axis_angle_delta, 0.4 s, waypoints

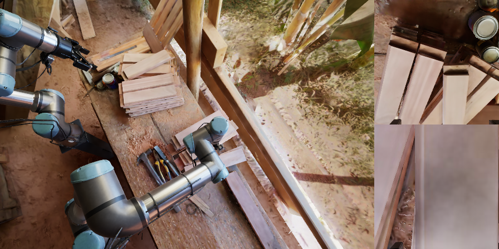R 702 -169 87, 0 0 -100, -10 99 0, 88. L 375 367 402, 46 1 -89, 0 100 0, 88. Camera 481 -303 1100, 15 27 -95, 87 -50 0

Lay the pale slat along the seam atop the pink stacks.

right position: 0.7 -0.1 0.0; rotation: -0.17 0.12 0.98 0.6; gripper: 6.0
